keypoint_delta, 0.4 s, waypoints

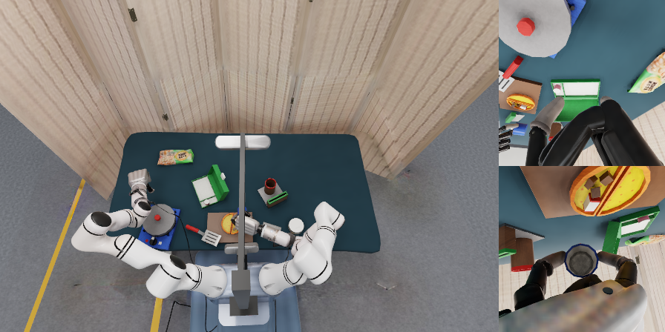R -19 1289 458, -17 59 79, -98 -17 -9, 42, tips 14 91 127, 5 129 152, -8 78 94, -25 81 77, -43 76 77. L -443 1175 561, 42 89 17, -39 0 92, 45, tips 22 90 124, 45 128 144, 34 76 79, 51 74 70, 61 80 51. Camera 1396, 1 87 49, 100 -1 0

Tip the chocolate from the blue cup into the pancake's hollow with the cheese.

R587452560479556431532546467t500500500i500500500 L500500500498500505502500495t500501499i500500500
